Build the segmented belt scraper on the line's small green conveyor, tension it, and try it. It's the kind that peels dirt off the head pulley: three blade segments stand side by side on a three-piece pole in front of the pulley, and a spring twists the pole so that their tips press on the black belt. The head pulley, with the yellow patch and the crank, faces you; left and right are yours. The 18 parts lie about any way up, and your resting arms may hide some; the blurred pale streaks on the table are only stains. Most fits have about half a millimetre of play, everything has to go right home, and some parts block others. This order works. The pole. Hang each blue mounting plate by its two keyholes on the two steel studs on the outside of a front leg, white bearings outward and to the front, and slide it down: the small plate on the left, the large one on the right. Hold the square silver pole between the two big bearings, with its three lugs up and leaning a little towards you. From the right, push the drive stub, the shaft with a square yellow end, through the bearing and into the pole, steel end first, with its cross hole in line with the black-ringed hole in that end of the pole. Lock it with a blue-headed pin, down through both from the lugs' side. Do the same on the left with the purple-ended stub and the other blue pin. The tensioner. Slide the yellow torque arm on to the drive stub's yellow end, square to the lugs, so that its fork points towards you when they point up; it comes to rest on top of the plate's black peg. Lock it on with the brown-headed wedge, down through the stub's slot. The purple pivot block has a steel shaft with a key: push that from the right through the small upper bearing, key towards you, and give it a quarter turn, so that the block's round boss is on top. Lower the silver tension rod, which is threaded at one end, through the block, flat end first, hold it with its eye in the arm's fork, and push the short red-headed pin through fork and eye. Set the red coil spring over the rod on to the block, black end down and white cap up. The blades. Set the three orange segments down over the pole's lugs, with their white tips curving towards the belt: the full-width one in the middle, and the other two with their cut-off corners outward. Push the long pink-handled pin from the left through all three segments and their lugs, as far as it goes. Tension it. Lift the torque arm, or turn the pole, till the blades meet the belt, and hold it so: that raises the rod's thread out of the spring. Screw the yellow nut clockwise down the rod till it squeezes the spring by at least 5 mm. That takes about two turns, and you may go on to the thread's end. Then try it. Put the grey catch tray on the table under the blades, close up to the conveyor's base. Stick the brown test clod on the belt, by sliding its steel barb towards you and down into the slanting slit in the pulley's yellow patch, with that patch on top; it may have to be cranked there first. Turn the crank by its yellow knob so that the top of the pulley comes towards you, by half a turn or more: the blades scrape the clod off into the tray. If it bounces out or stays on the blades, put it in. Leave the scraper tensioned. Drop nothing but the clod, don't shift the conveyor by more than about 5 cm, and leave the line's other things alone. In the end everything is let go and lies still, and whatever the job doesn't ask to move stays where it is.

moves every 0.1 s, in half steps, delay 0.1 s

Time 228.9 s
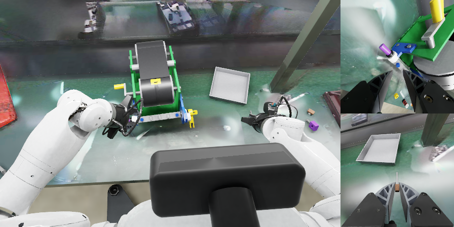C560 R581709363496577564598516487009e612638251 L470686350537585537546448573035e407632256

R484500505488528531492e483514509
R480502502485528535492e483514511
R474500500483528537492e483514511
R468498498481528537492e481514511
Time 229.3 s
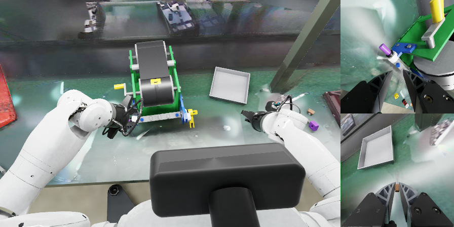C560 R577710362489582557587536465009e609641253 L470686350537585537546448573035e407632256

R458494497481528541492e481514511
R450490494479526543492e479514510
R446486492479522543492e479514510
R440478491479520543492e479514510
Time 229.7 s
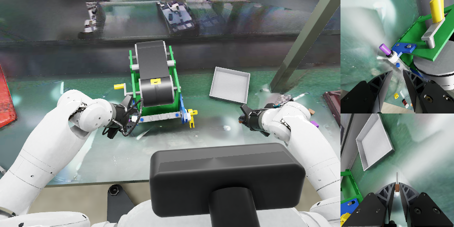C560 R567709360474584547565551444009e605643255 L470686350537585537546448573035e407632256

R439474489477516544492e479512512
R434466493479512544492e479512512
R436460493479510543492e481512513
R436454491481508541492e481510513
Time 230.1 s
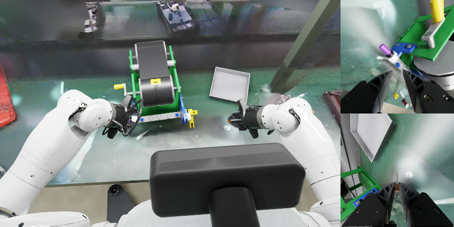C560 R554703357451580536540557429009e601646257 L470686350537585537546448573035e407632256

R442450494483506539492e481510511
R446448492483504537492e483508511
R452448494485502533492e483508511
R458452495490500529492e485506509
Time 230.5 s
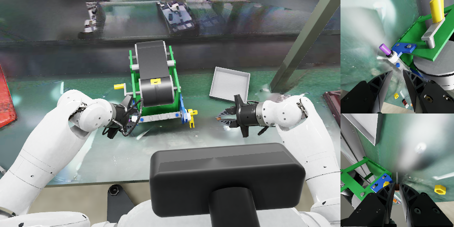C560 R542693354432568528522556420009e598648259 L470686350537585537546448573035e407632256

R466456495492498525492e487506507
R474464496492498521492e489504507
R480472498495500516492e492504505
R488484499497500508492e496502502
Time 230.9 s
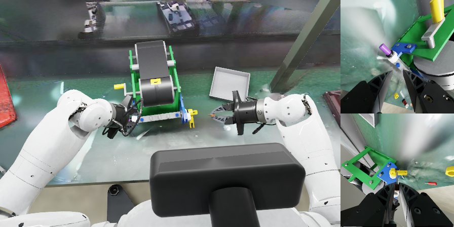C560 R536685353421556524513554417009e596649261 L470686350537585537546448573035e407632256

R494492500e498500502
R498496502
hold
hold
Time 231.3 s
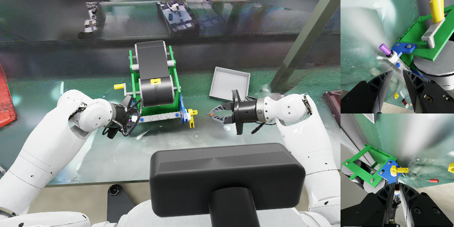C560 R535683353420555523512553416009e595649261 L470686350537585537546448573035e407632256

hold
R478500502e488506505
R437498507e467514512
R423496506e461516513
R452494502e477508508
R486498501
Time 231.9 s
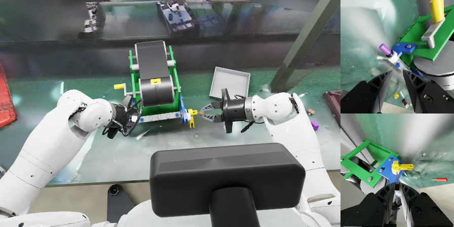C560 R525683354420555523512553416009e591651262 L470686350537585537546448573035e407632256

hold
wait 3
R498506506
R497510508
R496514506
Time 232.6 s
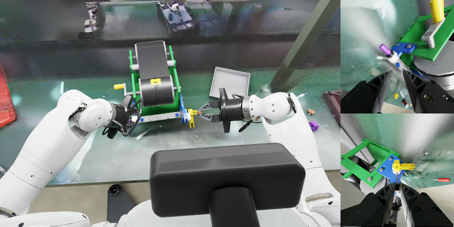C560 R524684355420555523512553416009e590651263 L470686350537585537546448573035e407632256

R498508504
R498508504
R498510506
R496512504
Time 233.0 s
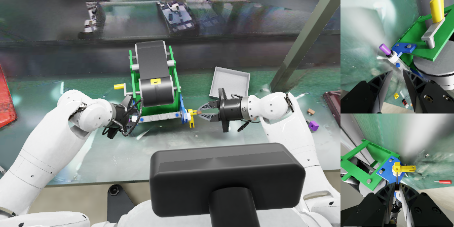C560 R524685356420555523512553416009e589651264 L470686350537585537546448573035e407632256

R498512506
R498508504
hold
hold
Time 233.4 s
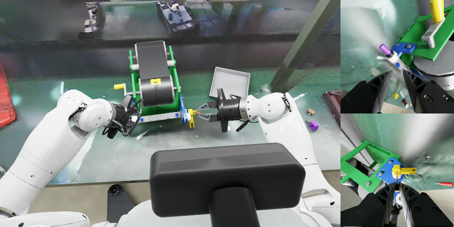C560 R523687357420555523512553416009e589651265 L470686350537585537546448573035e407632256

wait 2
R500504502
R500506506498498498492
R499508508
R497510508
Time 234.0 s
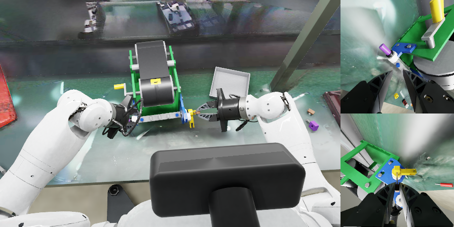C560 R523688358420555522513553416009e588651266 L470686350537585537546448573035e407632256

R498508504
R500504502
hold
hold
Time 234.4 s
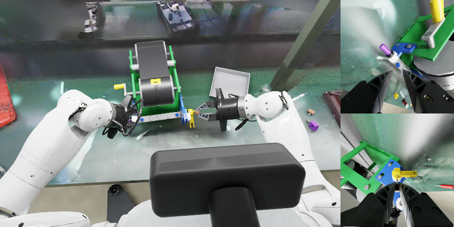C560 R523689358420556522513552416009e588651267 L470686350537585537546448573035e407632256

hold
R498504502500502498492
R496508504500504496492
R496508504
R496508504500502496492
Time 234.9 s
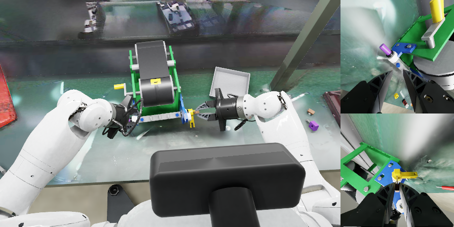C560 R523690359421557523513552416009e587651267 L470686350537585537546448573035e407632256

R498510504
R498506504500502496492
R498504502
hold
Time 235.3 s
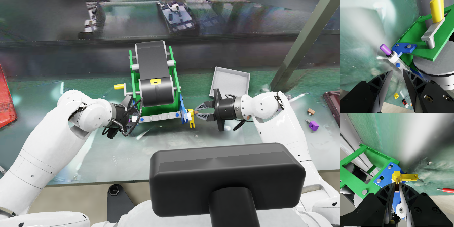C560 R522692360423559524513552416009e587651268 L470686350537585537546448573035e407632256

hold
hold
R498504502500502498492
R496508504500504494492
R498506502
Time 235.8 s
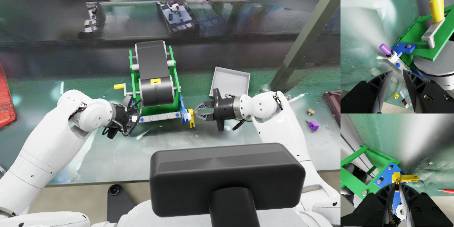C560 R522692360424560525513552416009e586651268 L470686350537585537546448573035e407632256

R496506502500502496492
R496510504500504494492
R496506502
R498506502
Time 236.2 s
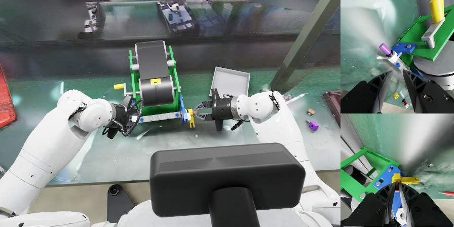C560 R521693361427563527514552416009e586652267 L470686350537585537546448573035e407632256

R498504502
R498504502
R498504502
R498504502
R498504502
R498504502
R498504502
R498504502
R498504502
R498504502
R498504502
R498504502
R498504502500502500525
R498504502500502500525
R498504498500500500519
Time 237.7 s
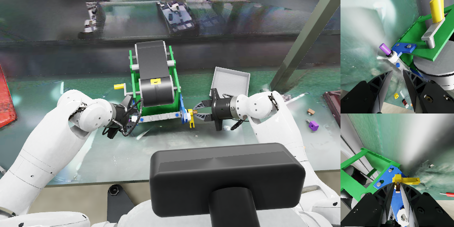C560 R521693361427563528513552416022e586652267 L470686350537585537546448573035e407632256

R502504496
R500504496
R500502498
hold
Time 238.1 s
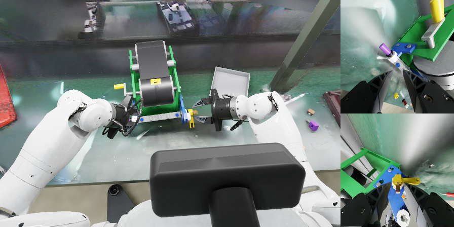C560 R521694361427563528513553416032e586652267 L470686350537585537546448573035e407632256

R510494495
R521484490
R543470485
R558458480
R541472489
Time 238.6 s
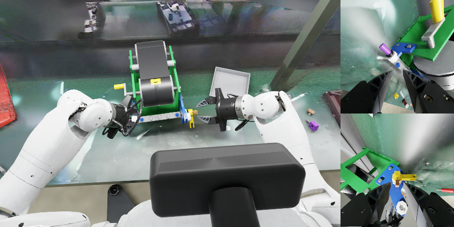C560 R525689359427562527513552416032e588651265 L470686350537585537546448573035e407632256

R518492497
R504502496
R504502496
R504502498
R504502498
R504502498
R504502498
R504502498
R504502498
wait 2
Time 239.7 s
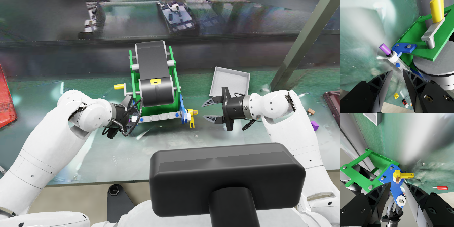C560 R529687358427563528513553416032e591650264 L470686350537585537546448573035e407632256

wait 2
R500500502e500500502
R498500506502498498500e502498506
R495498510507496492500e503496510
R493498517511496489500e503494514
R490496523515494485500e505492518
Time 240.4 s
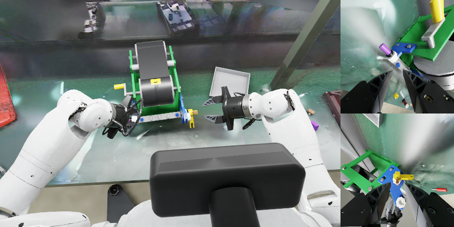C560 R529687359429565528516554417032e592650265 L470686350537585537546448573035e407632256

R490496527517492481500e506490525
R488492531522490478500e508488527
R487490537526488476500e510486529
R485488541530486474500e512484533
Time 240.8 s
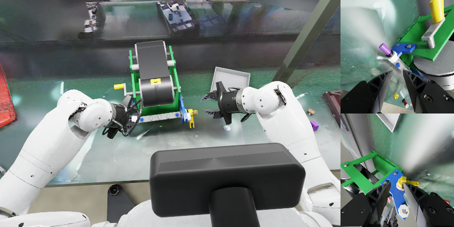C560 R528687365437570534529561426032e593648269 L470686350537585537546448573035e407632256

R487484543532486470500e511480535
R485480543536484469500e513478535
R482474547539480467500e515474537
R483470545541478465500e515472539
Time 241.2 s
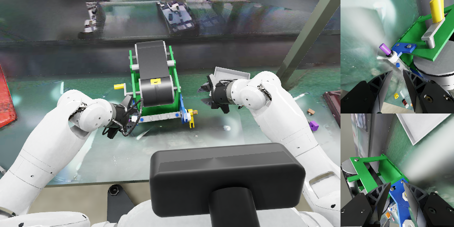C560 R526684374449573545549568446032e596644276 L470686350537585537546448573035e407632256

R480462547545476463500e517468539
R479462543547472463500e517466537
R477458538549468464500e519464536
R476458530549466462500e519460536
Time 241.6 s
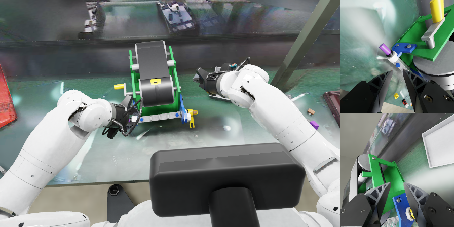C560 R523677384458568561574564479032e599638284 L470686350537585537546448573035e407632256

R472458524547464459500e519458536
R471462516547462457500e519454534
R471466508548458455500e522452530
R474476498546456455500e522450526
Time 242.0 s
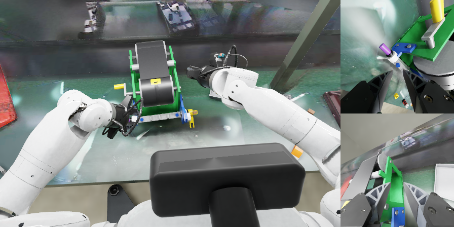C560 R519669389459556572590539520032e603629290 L470686350537585537546448573035e407632256

R477486488542454455500e522450522
R484498479538452453500e525448520
R492510471536452451500e525446516
R505522466532452448500e525446512
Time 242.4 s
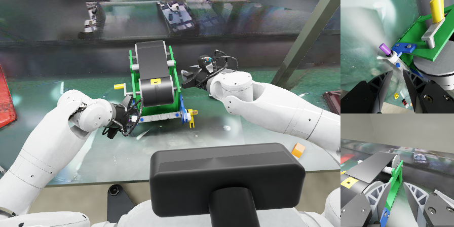C560 R515666387452549573583498555032e608619294 L470686350537585537546448573035e407632256

R515534459526452448500e526448506
R531544456522452446500e526448502
R546556451518454445500e526448498
R562562451514458445500e524450496
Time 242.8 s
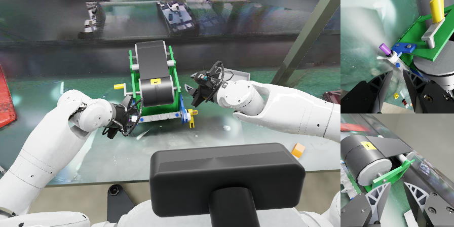C560 R519673380448554566551458575032e613609295 L470686350537585537546448573035e407632256

R576566448512460445500e525452492
R592566449508462442500e525454488
R604566446504464444500e523456484
R612560448502468446500e523458482
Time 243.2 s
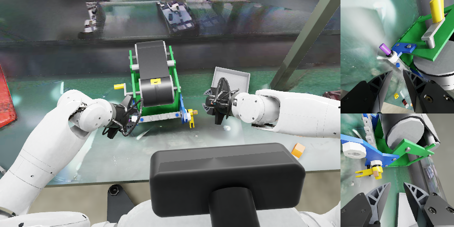C560 R535686370455569556507440579032e618599293 L470686350537585537546448573035e407632256

R621558445500470446500e522462480
R626552447498474448500e522466478
R631546446496476450500e520468475
R628538448496478452500e518472473
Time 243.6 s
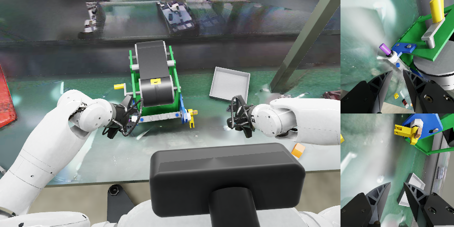C560 R560697359473583549467444576032e622592289 L470686350537585537546448573035e407632256

R624532447494482453500e518476473
R620526447493484457500e516478473
R612518450495484462500e516480473
R606514450493486463500e514484473
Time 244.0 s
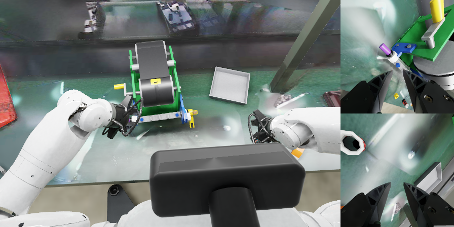C560 R585703350496590544441462571032e625587284 L470686350537585537546448573035e407632256

R596510451493488465500e512488475
R586506454494490469500e512490475
R577504458494492471500e510492477
R569502461496492474500e510494479
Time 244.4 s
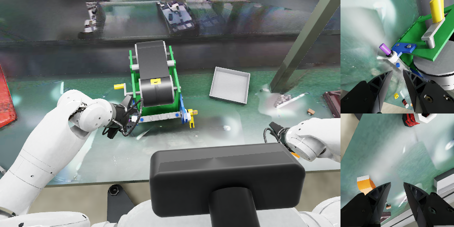C560 R604705341514590541428481567032e628584279 L470686350537585537546448573035e407632256

R559500466496492478500e508494481
R551500468495494482500e507494483
R540498473497494484500e505496484
R534498477497496486500e505498488
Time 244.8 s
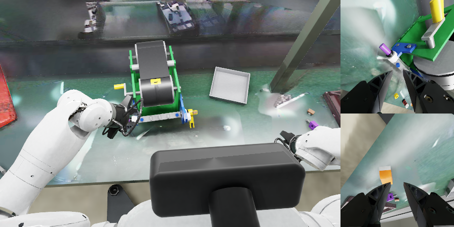C560 R616705335526588540423494563032e629584275 L470686350537585537546448573035e407632256

R525500482497496490500e503498490
R517498489498496494500e503498492
R509500491e502498494
R504500494e500500498
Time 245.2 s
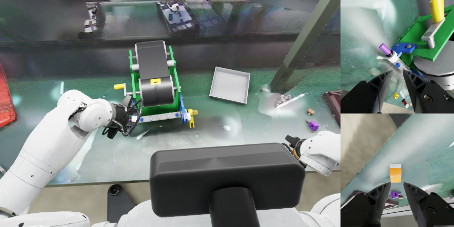C560 R620705332530587540421499561032e630583273 L470686350537585537546448573035e407632256

hold
hold
hold
hold
